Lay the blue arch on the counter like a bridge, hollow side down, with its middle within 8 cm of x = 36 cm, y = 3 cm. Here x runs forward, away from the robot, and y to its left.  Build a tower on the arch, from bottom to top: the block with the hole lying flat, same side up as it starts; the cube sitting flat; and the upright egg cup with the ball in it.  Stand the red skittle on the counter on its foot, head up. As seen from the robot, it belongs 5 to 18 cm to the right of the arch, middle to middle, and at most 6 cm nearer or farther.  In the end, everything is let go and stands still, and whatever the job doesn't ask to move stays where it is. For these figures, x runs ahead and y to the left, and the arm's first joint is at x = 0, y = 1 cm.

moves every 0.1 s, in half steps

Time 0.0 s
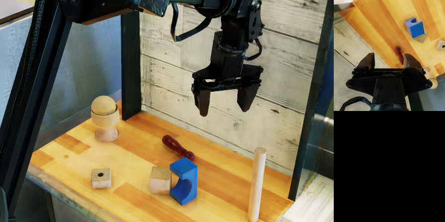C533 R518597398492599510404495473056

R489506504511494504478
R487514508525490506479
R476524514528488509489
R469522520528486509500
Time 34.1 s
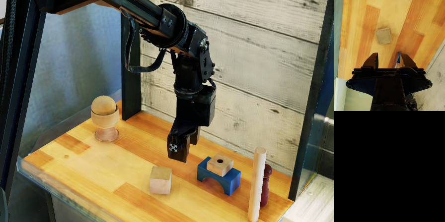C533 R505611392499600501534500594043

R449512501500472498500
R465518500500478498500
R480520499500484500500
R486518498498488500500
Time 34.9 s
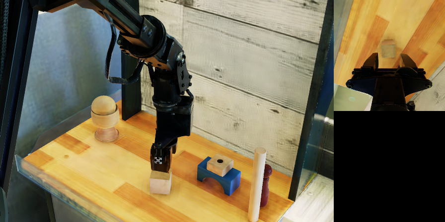C533 R499615392499600502519498598043

R489518496498490500500
R491514497498492498500
R491508497498494500500
R494504499
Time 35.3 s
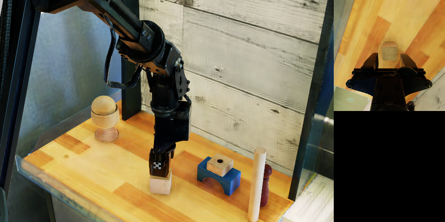C533 R498617391499600501517499599043

R496502499
R496504499
R496502501
R496502501
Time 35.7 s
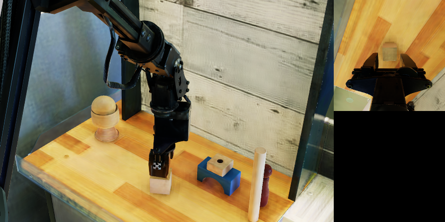C533 R498617391499600501516499599043

hold
hold
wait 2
R503510506502498498500
R505518515
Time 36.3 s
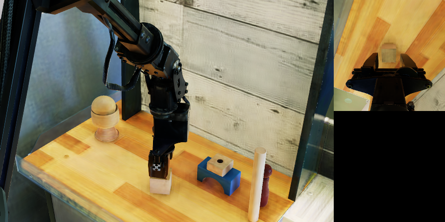C533 R498619392499600501516499599043

R502522510502498500500
R501522506
R501516504
R502514502
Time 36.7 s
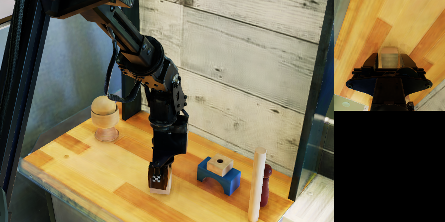C533 R498623392499600501514499599043

R502508502
R500508502
R501510504
R503512504
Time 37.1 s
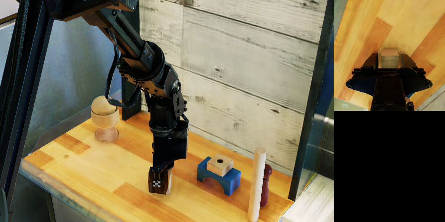C533 R498625391499600501514499599043

R502508502
hold
R503498506502500498460
R501498504502500498460
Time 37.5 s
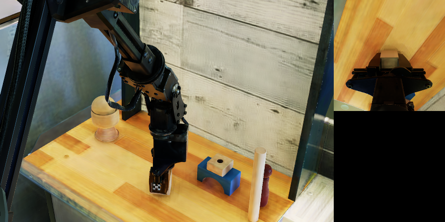C533 R498626391499600501514500599028

R501498504502502500472
R500498502500502500472
R500498502500500500472
R502498502
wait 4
R510468500502508500490
R520436497502518500490
R536422498502530500490
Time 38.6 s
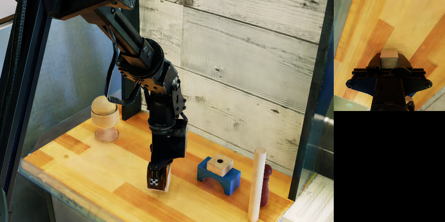C533 R498622391498600499519502598028

R552408507506536497490
R570434504504540497490
R581460496500540500490
R556482492498526500490
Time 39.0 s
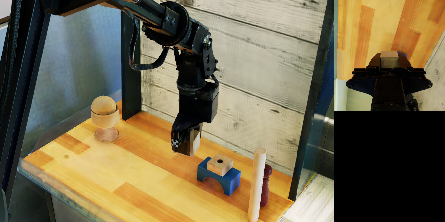C533 R509609394499600502542499591028

R556498494498524500490
R556504496498526500490
R552508497500524500490
R535520492498518502490
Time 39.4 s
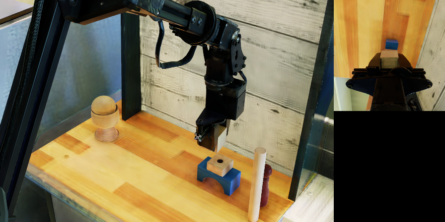C533 R518609395500600503554498584028

R521528494500514502490
R513530496500512502490
R508524497500508502490
R505516495
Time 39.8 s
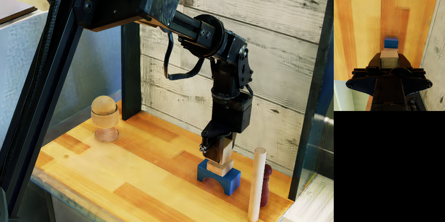C533 R519614394499600501557500582028

R503514493
R503516491498504502490
R500514490
R500518488496504503490
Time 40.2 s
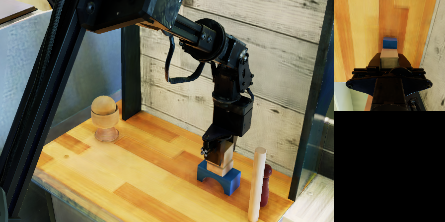C533 R520615394499600502557499582028

R501512492
R501506494
R503504493
R501504496
R501506494
R503504493
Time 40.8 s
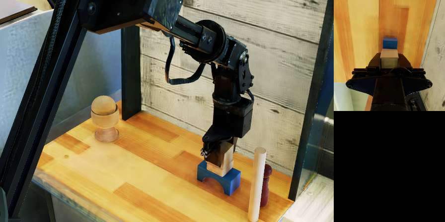C533 R520615394499600502558499582028

R503504495
R502504498
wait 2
R502502498500500500516
R500502498500500500516
R500502498498500500513
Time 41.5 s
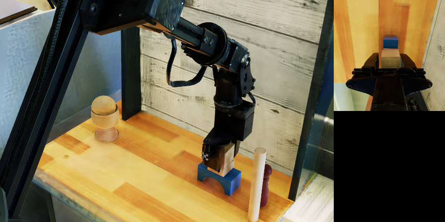C533 R520616393499600501559500581042

hold
R498496502
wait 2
R504460510504498497500
R509424519509500494500
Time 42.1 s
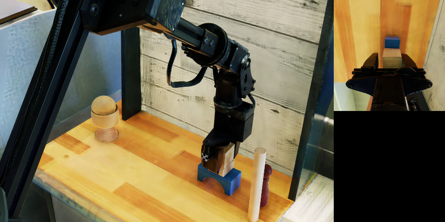C533 R520615393498600500559502581043

R473420533513498504500
R443422548518496511500
R430446553517496513513
R428468551514496512513
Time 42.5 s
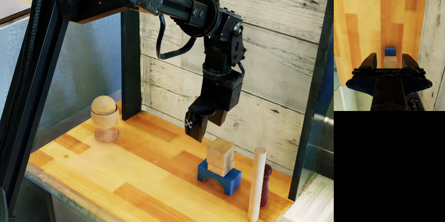C533 R513605399490599509561499579051

R431480547512496512507
R433490544510496512500
R431500545509498515500
R435506544509498515500
